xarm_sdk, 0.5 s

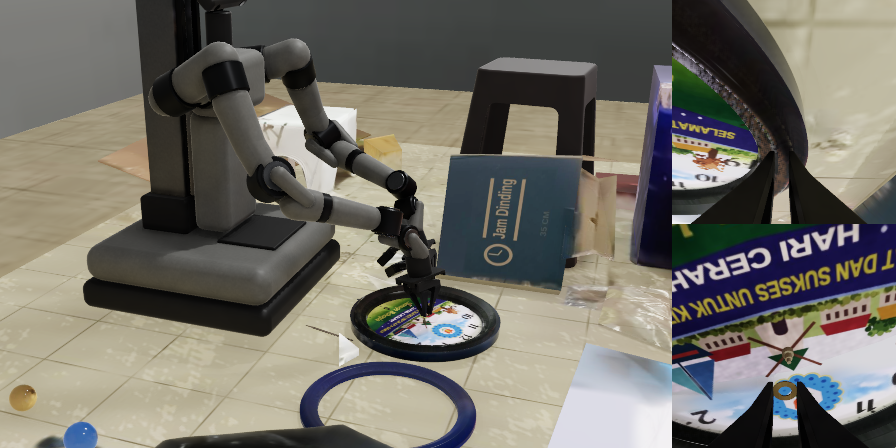R 496 -3 56, 21 -5 -98, 55 83 7, 14. L 464 160 58, 39 -1 -92, -1 100 -1, 9. Camera 894 -1642 881, -33 88 -34, 93 35 0
right.set_servo_cartesian([495.8, -3.5, 55.9, 175.8, 11.5, 145.5])
right.set_gripper_position(136)
left.set_servo_cartesian([464.1, 160.3, 58.2, -179.4, 23.0, -179.3])
left.set_gripper_position(82)

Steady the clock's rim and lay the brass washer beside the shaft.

right.set_servo_cartesian([501.6, -2.2, 47.4, 175.7, 11.6, 145.8])
right.set_gripper_position(89)
left.set_servo_cartesian([458.7, 162.1, 52.3, -179.9, 21.9, -179.4])
left.set_gripper_position(88)
